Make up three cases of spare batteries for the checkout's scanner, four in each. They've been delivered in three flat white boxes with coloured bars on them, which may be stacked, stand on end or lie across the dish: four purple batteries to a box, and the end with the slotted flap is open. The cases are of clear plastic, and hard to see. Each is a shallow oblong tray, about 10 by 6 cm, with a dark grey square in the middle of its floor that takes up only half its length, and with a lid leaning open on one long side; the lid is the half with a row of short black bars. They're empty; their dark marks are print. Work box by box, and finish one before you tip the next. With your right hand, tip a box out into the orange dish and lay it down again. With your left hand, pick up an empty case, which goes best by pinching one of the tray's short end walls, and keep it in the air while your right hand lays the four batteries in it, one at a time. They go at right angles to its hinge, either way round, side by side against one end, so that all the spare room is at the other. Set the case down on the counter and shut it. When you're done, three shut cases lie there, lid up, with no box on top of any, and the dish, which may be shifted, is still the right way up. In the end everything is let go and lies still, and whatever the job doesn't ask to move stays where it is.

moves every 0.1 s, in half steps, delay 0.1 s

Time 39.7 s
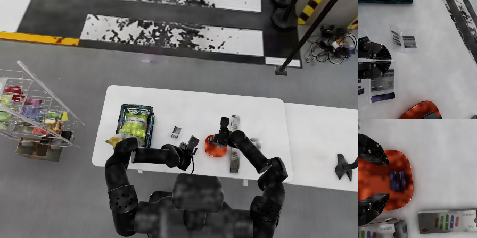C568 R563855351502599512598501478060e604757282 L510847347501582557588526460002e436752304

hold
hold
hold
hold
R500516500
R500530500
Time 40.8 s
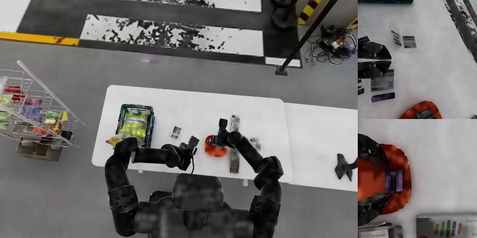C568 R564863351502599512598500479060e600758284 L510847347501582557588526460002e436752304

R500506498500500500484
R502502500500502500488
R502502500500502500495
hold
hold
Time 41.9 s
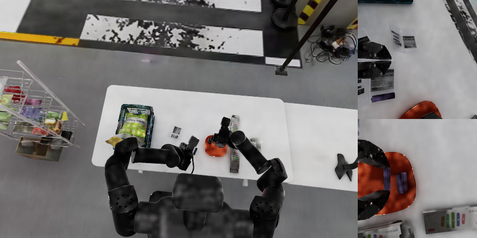C568 R559853350495600507591508459049e603760279 L510847347501582557588526460002e436752304

R449494477484570533500
R440492474482574538500
R440490472480576538500
R440490472480576538500
R439490475482576538500
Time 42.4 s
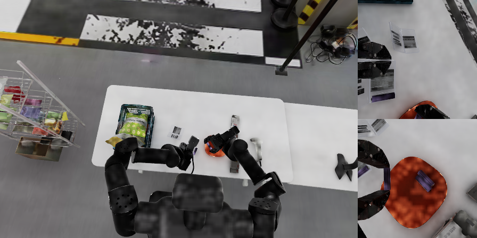C568 R546851344467594504540518410049e600769265 L510847347501582557588526460002e436752304

R438490473482576538500
R440488472482574538500
R445488475482570538500
R454490480485560531500
R462492482488550524500
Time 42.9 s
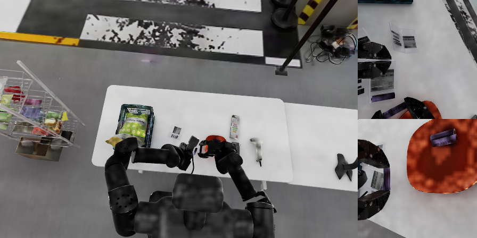C568 R533849339447582519474506404049e590778248 L510847347501582557588526460002e436752304

R451492499493532518500
R439494513496518511500
R451502519499508504500e486500525
R470512514e509496529
R495510507
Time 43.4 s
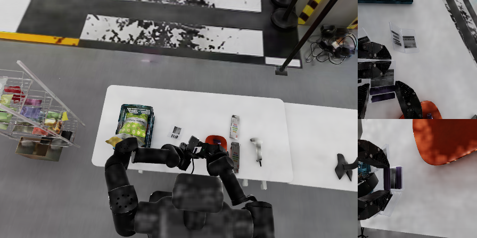C568 R522849340443578526457499409049e581781245 L510847347501582557588526460002e436752304

hold
hold
hold
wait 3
R500500500500500500514
R500500500500500500508
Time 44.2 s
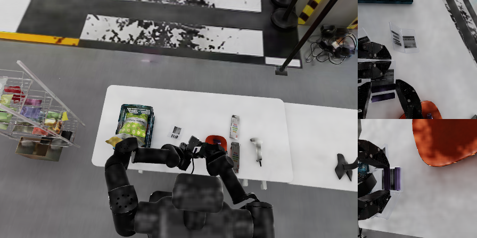C568 R522850341444579526458499409051e582780247 L510847347501582557588526460002e436752304

R500500500500500500505
hold
hold
hold
R515488493
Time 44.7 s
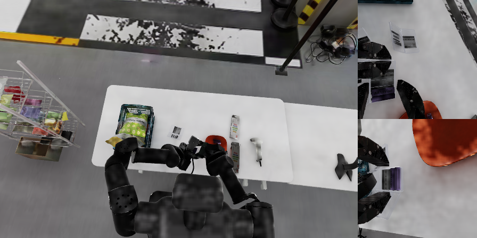C568 R522850341444579526458499409056e584780245 L510847347501582557588526460002e436752304

R530476486
R568492471502498498500
R595514461502494498500e571482457
R585522477504476487500e573478497
R560514503510460478500
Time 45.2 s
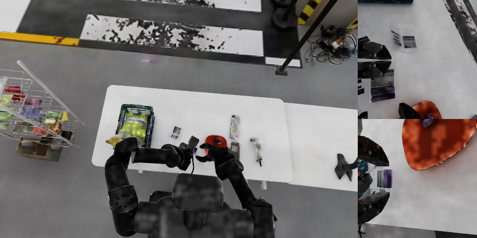C568 R537850334444580522466502406056e594777244 L510847347501582557588526460002e436752304

R541506527515442473500
R544510531516432467500
R549510538520428464500
R549510536520428464500
R551510535518428462500
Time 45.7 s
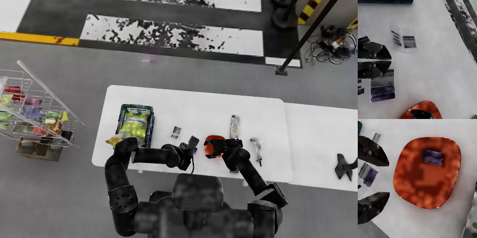C568 R548852341461592506527518406056e604769260 L510847347501582557588526460002e436752304

R551508535518426462500
R549508538518426464504
R551508537518426464500
R545506535516432467500
R536504532515438469500
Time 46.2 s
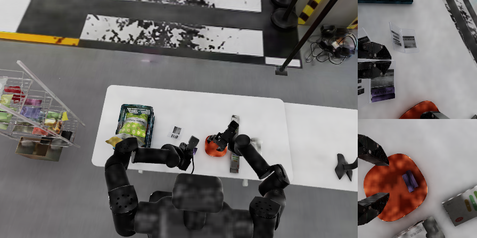C568 R560854349489599505584512447060e605760277 L510847347501582557588526460002e436752304

R529504525512450476500
R522502520509460480500
R516502511506472487500
R508502509505482493500
R503502504501490496500
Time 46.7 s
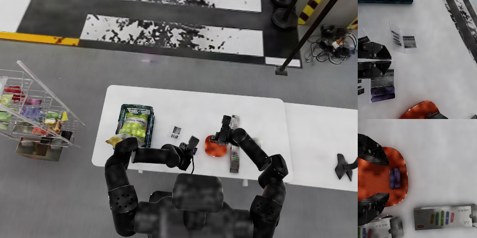C568 R566855354502599512597501477060e604755285 L510847347501582557588526460002e436752304

hold
hold
hold
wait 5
R500516500
R500530498
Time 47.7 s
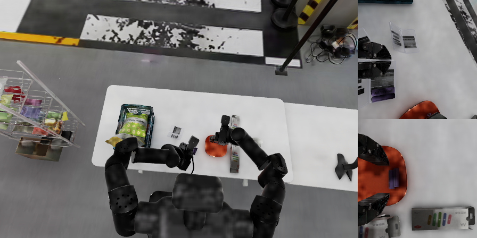C568 R566856354502599512598500479060e602754286 L510847347501582557588526460002e436752304

R499534496
R501532496
R501530496
R502526498
R500516498500500500484
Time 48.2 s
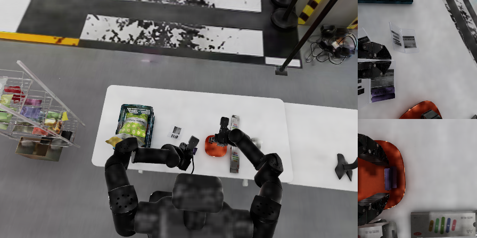C568 R566863354502599512598500479060e599756287 L510847347501582557588526460002e436752304

R500506498500500500484
R500502500500500500488
R500502500500500500495
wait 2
R500478498500500500506
R500456498
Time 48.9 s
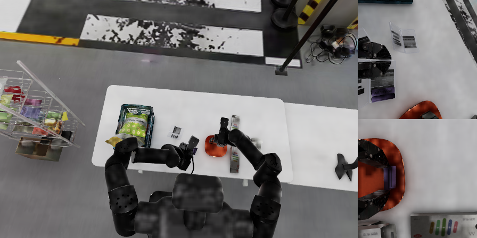C568 R566863353503599511598499479048e599756286 L510847347501582557588526460002e436752304

R486446499497516509500
R474448492495530515500
R459468485490548524500
R450484481487562531500
R442492474484570535500
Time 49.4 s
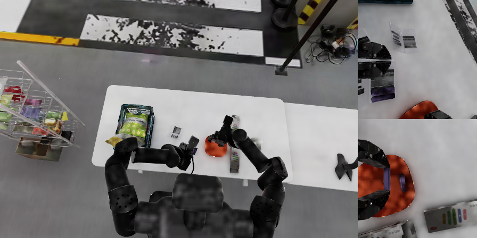C568 R558853351490599506585511448048e603759280 L510847347501582557588526460002e436752304

R438490471480576538500
R436490471480578538500
R430488470482576538500
R429488468480576538500
R432486470481578540500
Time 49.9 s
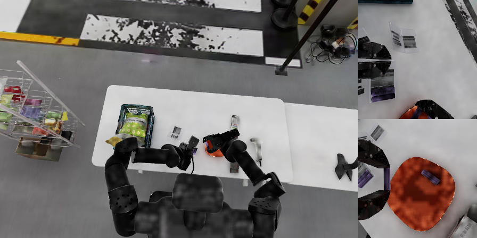C568 R542850345462592507526517405048e600770264 L510847347501582557588526460002e436752304

R436488473482574538500
R438488473482570536500
R447488477485560531500e438534428
R456490480489548526500
R451494497493532516500
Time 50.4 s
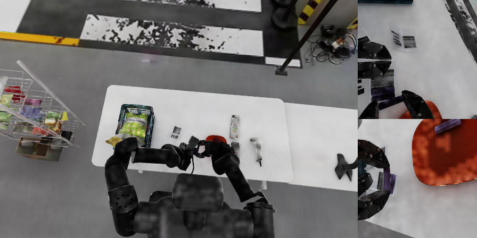C568 R528848340445580523466503406048e588779249 L510847347501582557588526460002e436752304

R439494513496518509500
R451500519499508506500
R474512513e502496524
R493512505e516494520
R505504503
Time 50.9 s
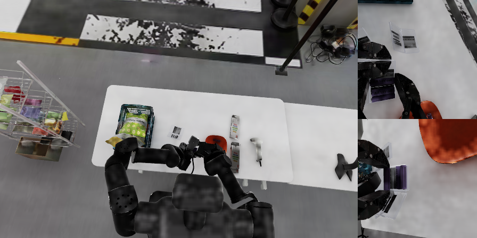C568 R518849342443578526458499409048e581780248 L510847347501582557588526460002e436752304

hold
hold
hold
hold
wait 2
R500500500500500500514
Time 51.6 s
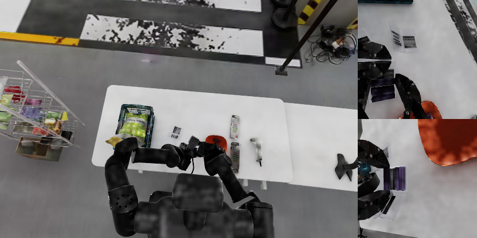C568 R519849342443578526458499409048e582780249 L510847347501582557588526460002e436752304

R500500500500500500508
R500500500500500500505
hold
hold
hold
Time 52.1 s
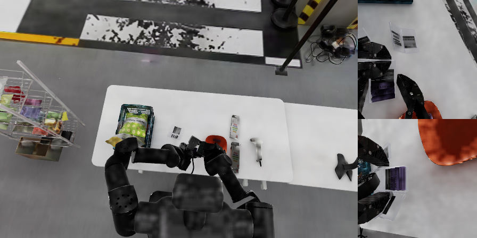C568 R519849342443578526458499409056e584780247 L510847347501582557588526460002e436752304

R517488493
R532476486
R570492469
R594514457500498498500
R594526471504480487500e572478485
R568516494509462482500
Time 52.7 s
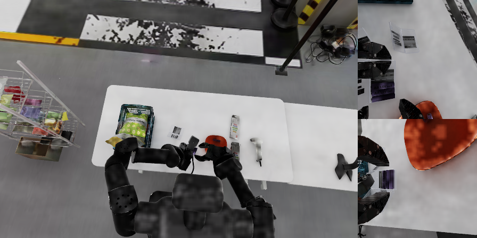C568 R535849335444580523463501407056e593777245 L510847347501582557588526460002e436752304

R553510521513444473500
R546510532516434467500
R546508540520428464500
R548510542520426464500
R550510542518424462500
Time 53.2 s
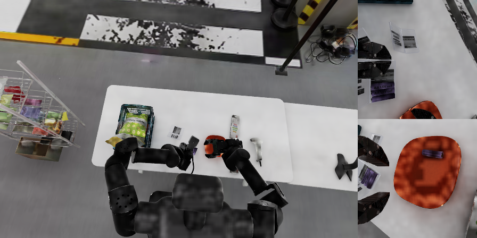C568 R547852342460591507524518405056e604769261 L510847347501582557588526460002e436752304

R551508544518424462500
R551508544520424462504
R551508544520424462500
R540506540516430467500
R537504538515436469500
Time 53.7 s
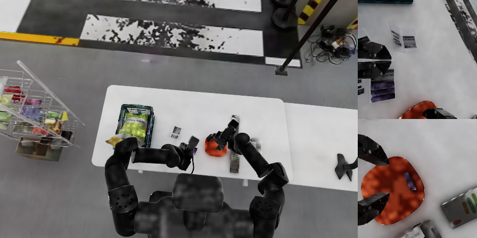C568 R559854352488599505583513446060e604759280 L510847347501582557588526460002e436752304

R532504529511448474500
R522502522509458480500
R513502516506470487500
R510500510504480489500
R503500504503490495500
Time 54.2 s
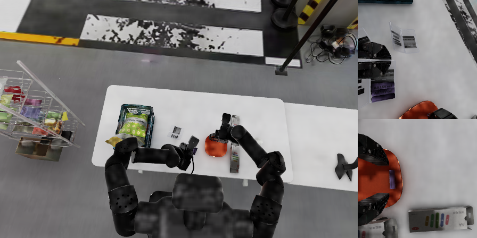C568 R566855357502599512597500477060e601753288 L510847347501582557588526460002e436752304

hold
hold
hold
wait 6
R500516498500498500500
R500530498500496500500
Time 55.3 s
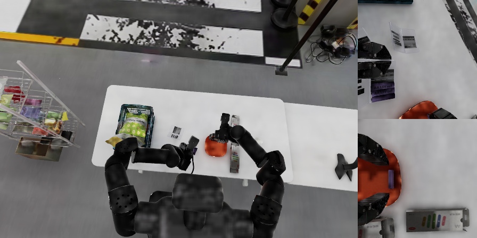C568 R566856358502599513598501480060e600753289 L510847347501582557588526460002e436752304

R500536498498496498495
R500532500498498498495
R499524504
R500520502
R498510502500500500489
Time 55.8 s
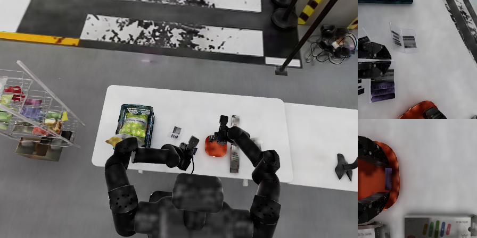C568 R565864357502599512598500482055e596754290 L510847347501582557588526460002e436752304

R499502504500502500489
R499498504502502500491
R499498504
hold
hold
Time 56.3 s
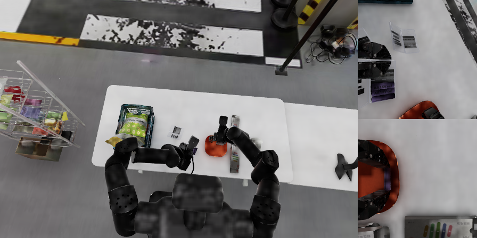C568 R565864357503599512598500481049e596754290 L510847347501582557588526460002e436752304

R501476504500500502506
R500452502
R487444498497514507500
R470448493495530515500
R454468482490548524500
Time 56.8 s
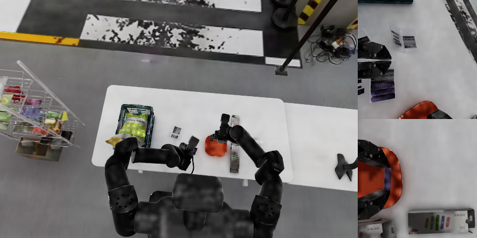C568 R563855356499600509596504471049e600755286 L510847347501582557588526460002e436752304

R449484475485562529500
R437492467482570534500
R433492465480576538500
R432492463480578538500
R434492463480578538500
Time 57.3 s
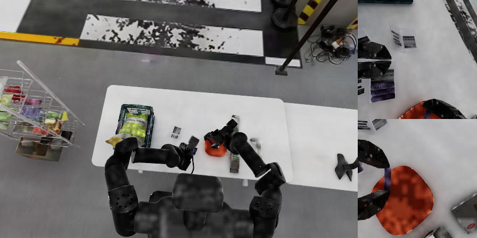C568 R549851350473596504554518418049e601764274 L510847347501582557588526460002e436752304

R426488462480578538500
R426488462480576538500
R427486464482572538500e447554410
R433488465482570536500e437550410
R442490470485560531500
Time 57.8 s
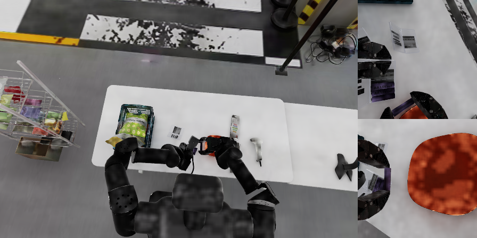C568 R532848343449584517484510402049e593776256 L510847347501582557588526460002e436752304

R455490474487550527500
R446492493491534518500
R435494510496520511500
R448502514499506504500e482500524
R469514510e505496528
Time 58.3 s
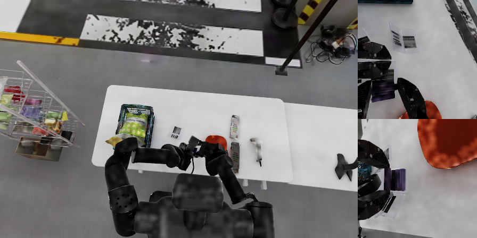C568 R518847342443578526458499409049e581781247 L510847347501582557588526461002e436752304

R493510507
R496502501
hold
hold
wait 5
R500498500500500500514
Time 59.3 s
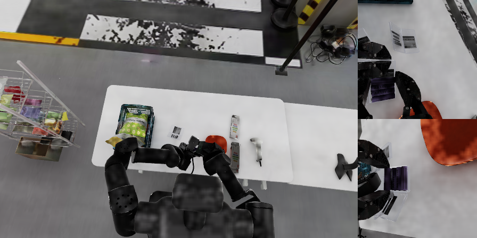C568 R517849342444579525458499409049e581780250 L510847347501582557588526461002e436752304

R500500500500500500508
R500500500500500500505
hold
hold
hold
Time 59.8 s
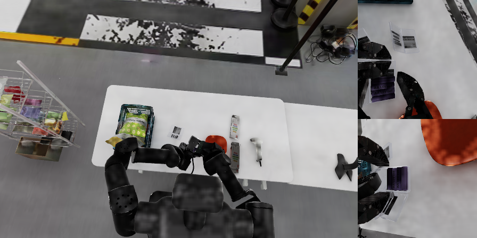C568 R517849342444579525458500409056e583780249 L510847347501582557588526460002e436752304

R513488494
R528476487
R562484473
R585496462
R577506466e553488456
R554506474
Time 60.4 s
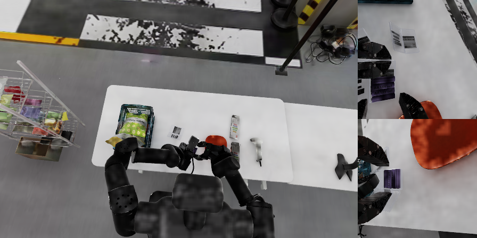C568 R531846336444579525458499409056e590779243 L510847347501582557588526460002e436752304

R526502487
R511502494
hold
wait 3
R508500499504494497500 L503506483499494496498
R515500495505488493500 L506512466499488492498
